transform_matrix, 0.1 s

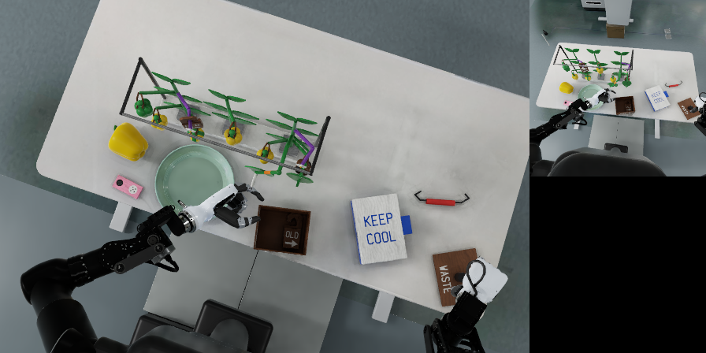R 402 -480 57, 7 16 -98, 90 -43 0, 70, tips -27 103 191, -29 191 205, -38 125 157, -59 130 148, -79 136 140. L 379 44 156, 14 -99 -4, 85 14 -50, 47, tips 9 108 197, 10 188 202, 23 127 151, 45 133 146, 66 138 140. Camera 279 -9 1560, 12 5 -99, 35 -94 0
right matrix: 0.422 0.903 0.074 0.402 0.889 -0.429 0.162 -0.480 0.178 -0.002 -0.984 0.057; gripper: 0.070; thumb: -0.027 0.103 0.191; index: -0.029 0.191 0.205; middle: -0.038 0.125 0.157; ring: -0.059 0.130 0.148; little: -0.079 0.136 0.140
left matrix: -0.500 0.855 0.140 0.379 -0.034 0.142 -0.989 0.044 -0.866 -0.499 -0.042 0.156; gripper: 0.047; thumb: 0.009 0.108 0.197; index: 0.010 0.188 0.202; middle: 0.023 0.127 0.151; ring: 0.045 0.133 0.146; little: 0.066 0.138 0.140

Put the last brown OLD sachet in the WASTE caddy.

right matrix: 0.423 0.903 0.074 0.402 0.888 -0.430 0.162 -0.480 0.178 -0.003 -0.984 0.057; gripper: 0.075; thumb: -0.027 0.104 0.191; index: -0.029 0.190 0.205
left matrix: -0.601 0.754 0.264 0.378 -0.234 0.150 -0.961 0.079 -0.764 -0.639 0.086 0.164; gripper: 0.054; thumb: 0.009 0.109 0.197
